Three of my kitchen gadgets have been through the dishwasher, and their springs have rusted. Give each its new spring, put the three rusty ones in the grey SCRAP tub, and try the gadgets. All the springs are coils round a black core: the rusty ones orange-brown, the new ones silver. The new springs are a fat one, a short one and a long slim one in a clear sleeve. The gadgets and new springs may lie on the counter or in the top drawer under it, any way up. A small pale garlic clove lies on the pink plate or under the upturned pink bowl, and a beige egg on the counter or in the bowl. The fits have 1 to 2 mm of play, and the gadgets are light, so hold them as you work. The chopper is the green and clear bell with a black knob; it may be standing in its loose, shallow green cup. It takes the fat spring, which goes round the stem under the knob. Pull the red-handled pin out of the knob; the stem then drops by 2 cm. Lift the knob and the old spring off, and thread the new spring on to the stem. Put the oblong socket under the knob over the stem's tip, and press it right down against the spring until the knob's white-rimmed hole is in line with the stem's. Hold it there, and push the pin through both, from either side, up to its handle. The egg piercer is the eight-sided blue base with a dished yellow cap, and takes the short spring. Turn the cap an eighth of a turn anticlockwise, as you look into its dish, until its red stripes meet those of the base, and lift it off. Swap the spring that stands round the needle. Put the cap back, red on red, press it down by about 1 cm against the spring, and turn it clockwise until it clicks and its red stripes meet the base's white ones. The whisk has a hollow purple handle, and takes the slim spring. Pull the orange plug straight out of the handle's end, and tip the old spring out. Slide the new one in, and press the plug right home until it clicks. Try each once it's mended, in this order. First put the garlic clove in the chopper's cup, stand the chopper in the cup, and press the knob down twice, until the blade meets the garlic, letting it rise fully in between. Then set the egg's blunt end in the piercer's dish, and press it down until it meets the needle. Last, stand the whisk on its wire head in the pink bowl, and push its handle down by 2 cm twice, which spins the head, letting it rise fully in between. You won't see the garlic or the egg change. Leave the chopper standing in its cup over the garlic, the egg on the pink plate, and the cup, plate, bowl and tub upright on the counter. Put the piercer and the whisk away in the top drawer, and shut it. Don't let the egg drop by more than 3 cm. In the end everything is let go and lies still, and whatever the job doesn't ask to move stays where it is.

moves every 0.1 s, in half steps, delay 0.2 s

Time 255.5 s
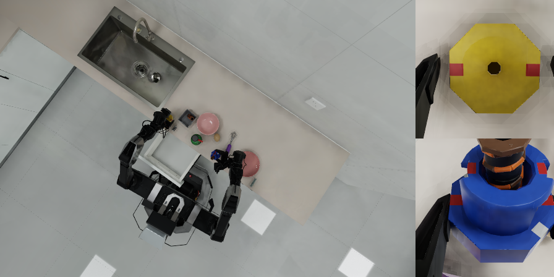C587 R513857248433560544503443582058 L437865310531584544581501441072

L490518492494498504500
L492516492494500504500
L492516492494500504500
L490518492494498504500
L490518492494498504500
L492518492494498504500
L492518492494500504500
L492518492494500502500
L490518492494498504500
L490518492494498504500
L490518492494498504500
L490518492494498504500
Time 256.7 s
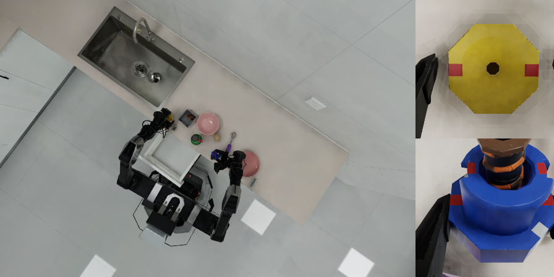C587 R513857248433560544503443582058 L438865310532584544581501441073

L492518492494500504500
L490518492494500504500
L490518492494498504500
L490506492494498504500
L490494490494498504500
L488470488496500504500
L490448486
L512452468498512504469
L537466450498526504469
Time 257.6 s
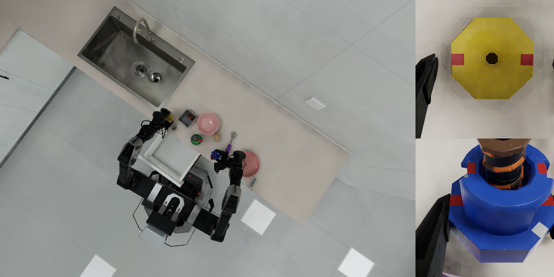C587 R513857248433560544503443582058 L437860309531585543581501441073

L567488421498544506481
L581502403500554506500
L583508389500558506500
L577508385502558504500
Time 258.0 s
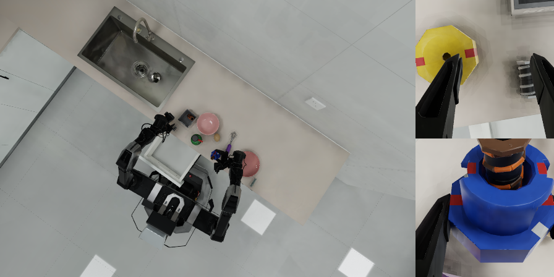C587 R513857248433560544503443582058 L446851299539583539565504424043

L569506383504556504500
L562506379504558504500
L556506373504560504500
L548506373504558502500
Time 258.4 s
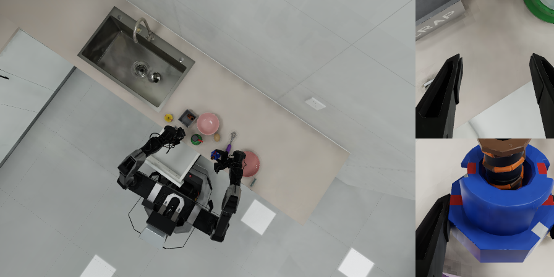C587 R513857248433560544503443582058 L463850278552582524529510405043

L544506375506556500500
L540506378508556500500
L557502411520544492500
L577498443530534482500
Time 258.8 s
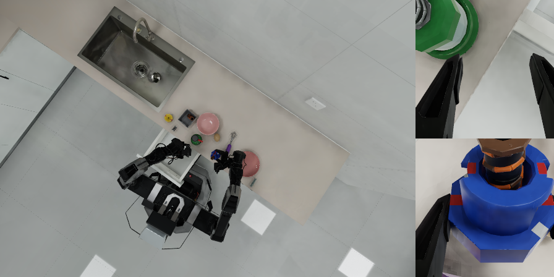C587 R513857248433560544503443582058 L474848254560579506488517402043

L590494461538526474500
L596496467540520472500
L582496467534516474500
L570496467528512478500
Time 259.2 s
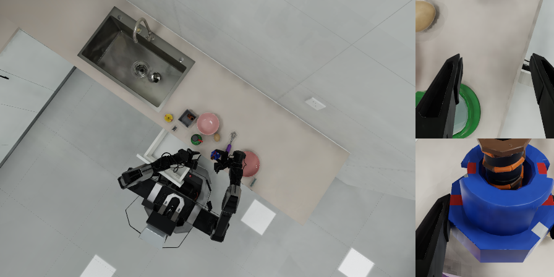C587 R513857248433560544503443582058 L491842244576565510472545415043

L542504477518508488500
L524512482508504496500
L506518494
L498522498
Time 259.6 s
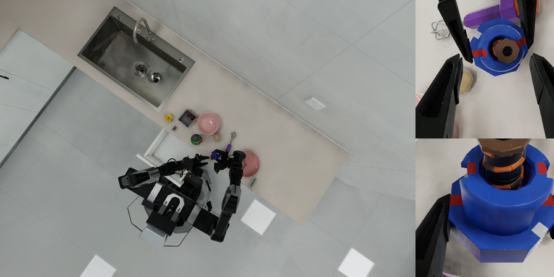C587 R513857248433560544503443582058 L504837238586549514475564428043

L496522500
L496522500500500506500
L496524500500500506500
L496524500498500506500
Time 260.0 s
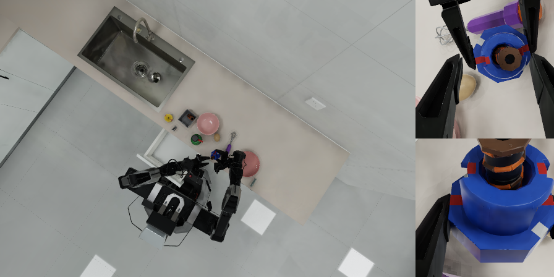C587 R513857248433560544503443582058 L505837238587547514476566428043

L494524500498500508500
L494524500498498508500
L494524502498498508500
L494524500498500508500
L494524500498500506500
L494524500498500506500
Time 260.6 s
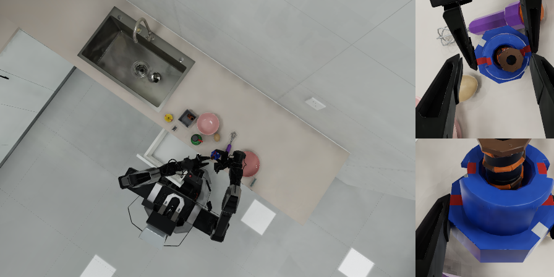C587 R513857248433560544503443582058 L505836238587547515477566429043

L496524502498498506500
L494524502498498508500
L498536502498500510500
L502546504498500510500
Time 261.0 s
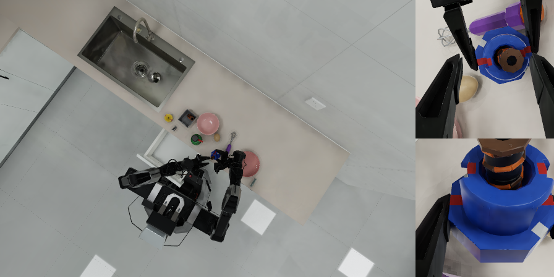C587 R513857248433560544503443582058 L505836238587546515477566429043

L500546504498498510500
L498542506498498508500
L500538506498500508500
L500538506498500508500
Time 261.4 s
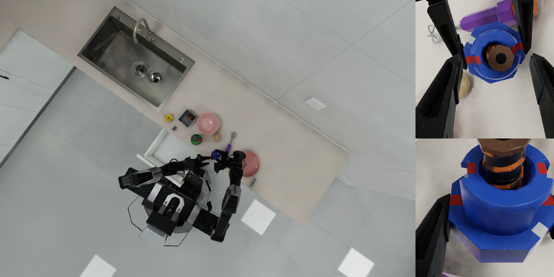C587 R513857248433560544503443582058 L506840238586548514475565428043

L498540506498498510500
L498524506498498506500
L498508506500498502500
L496508504
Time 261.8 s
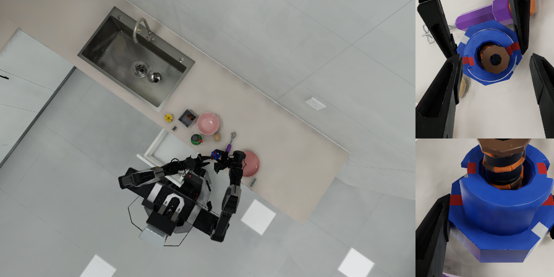C587 R513857248433560544503443582058 L507843238586549514475565428043

L496514504
L496518504
L494520504
L494522502
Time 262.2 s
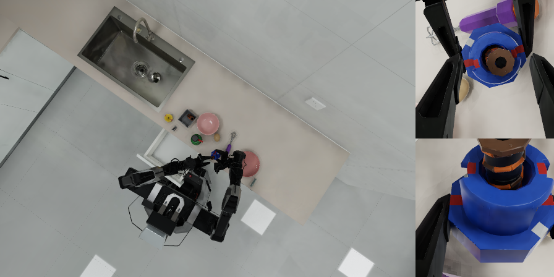C587 R513857248433560544503443582058 L507842238587548514476566429043

L494522502
L494520502
L494520504
L494520504
L494522502498500506500
L494522502498500506500
L494522504498498506500
L494522504498498506500
L494522504498498506500
L494522504498500506500
L494522502498500506500
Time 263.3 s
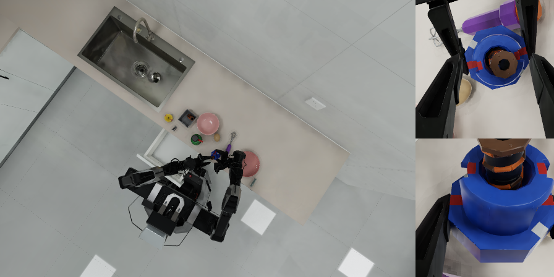C587 R513857248433560544503443582058 L508841239587547515476566429043

L494522504498498506500
L492522504498498508500
L492522504498498508500
L494524504498498506500
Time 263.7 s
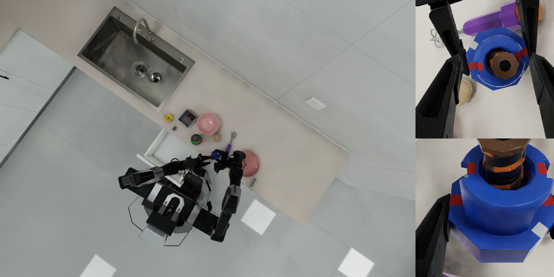C587 R513857248433560544503443582058 L508841238587547514476566429043

L494522502498498506500
L494522502498498506500
L492524502498500508500
L492524504498500508500
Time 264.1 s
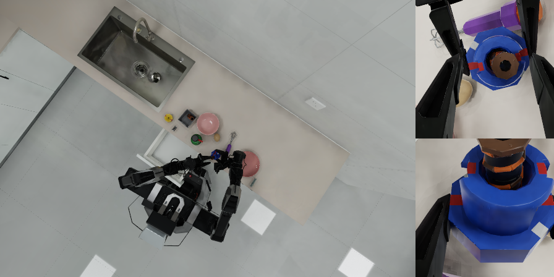C587 R513857248433560544503443582058 L508841239587547514476566429043

L496530506498498508500
L500534508498498510500
L506546512498498512500
L510554516496498512500
L508554516496498512500
L506548516498498510500
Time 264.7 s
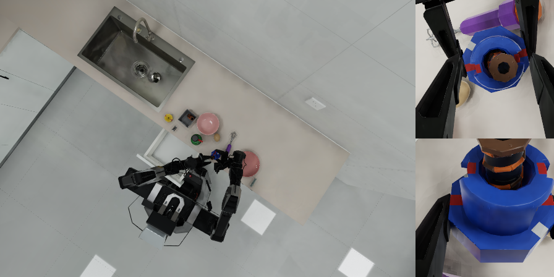C587 R513857248433560544503443582058 L509843239586548514475565428043

L502536510498498508500
L498528508498498506500
L494524506498498506460
L494522504498498506460
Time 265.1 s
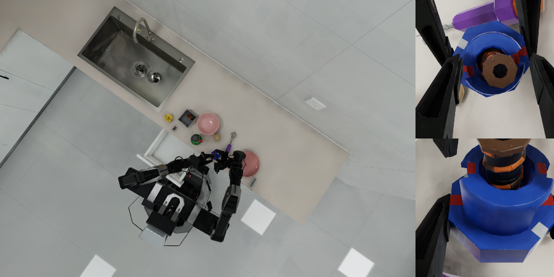C587 R513857248433560544503443582058 L511848241585550515474565428043

L494524504498498506473
L492524504498498506481
L492524502498500506481
L494522504498500506481
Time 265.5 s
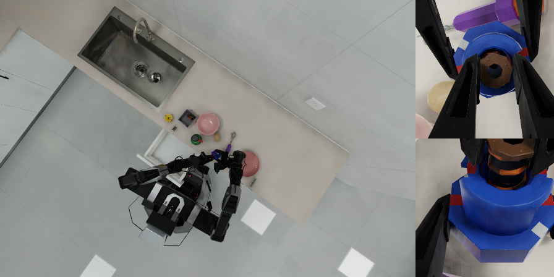C587 R513857248433560544503443582058 L512848241586550515475565428020

L498516508498500504490
L502510512500500500490
L500514510
L498514510
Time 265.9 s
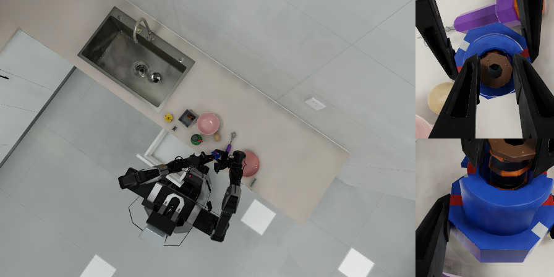C587 R513857248433560544503443582058 L512847241586549514475565428020

L496516508
L496516508
L496516508
L496516508
L496514508
L496512506
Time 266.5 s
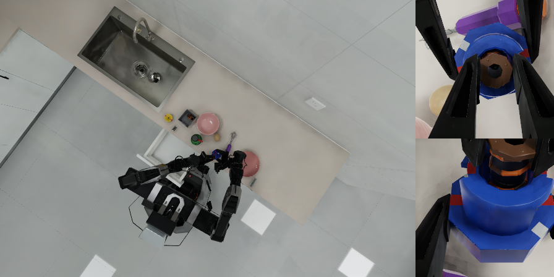C587 R514857249434560544503443582058 L512847242587548514475565428020

L484494494
L474478482
L468464472
R504500502 L470456468
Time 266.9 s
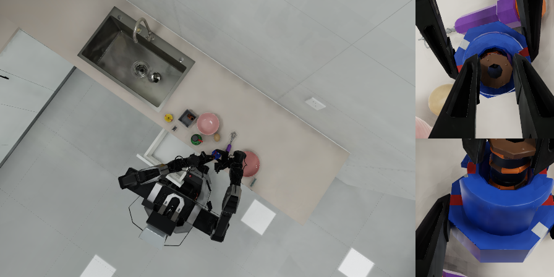C587 R514857248433560544503443582058 L511847241586549514474565428020

R504500502 L480472478
R504500502 L492492486
R504500502 L496508492
R504500502 L498512492
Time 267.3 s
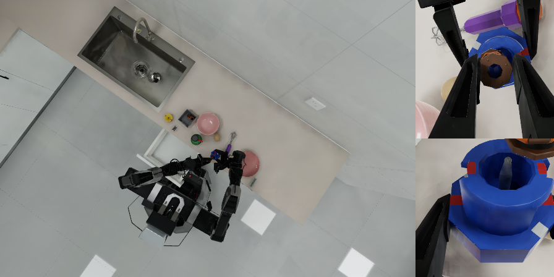C587 R513857248433560543502443582058 L507839238587548515476566429020

R504500502 L498510492
R504500502 L498508492
R504500502 L498508492
R504500502 L498508492
R504500502 L498508492
L498508492
L498506494
L498506498
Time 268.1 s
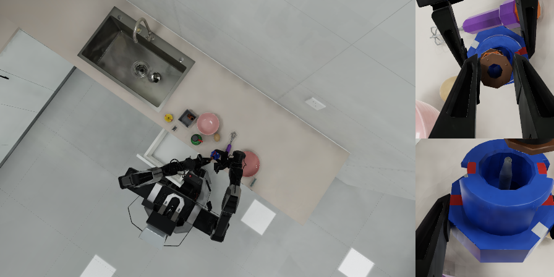C587 R513857248433560543502443582058 L507840238586548515476566429020

L500504498
hold
hold
hold
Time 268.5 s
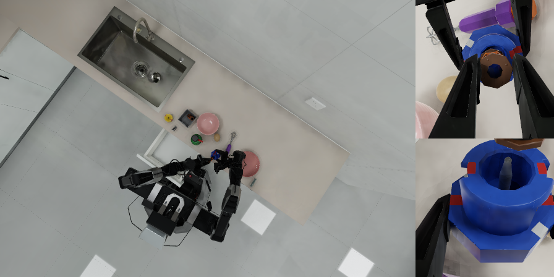C587 R513857248433560543503443582058 L507840237586549514475565428020

hold
L490494502498498502490
L478488504498496502490
L448476523496486504490
L421466543494476508490
L401464561494470510490
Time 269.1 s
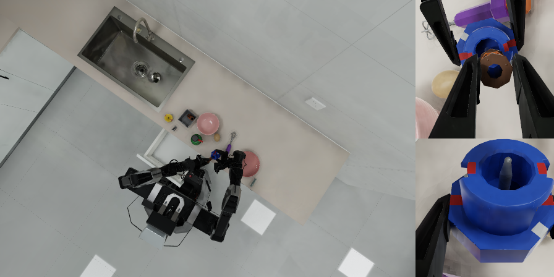C587 R513857248433560543503443582058 L504840237584551515475563427020

L395464567492470510490
L393468569492470510490
L393468571492468510490
L405478575492468510490
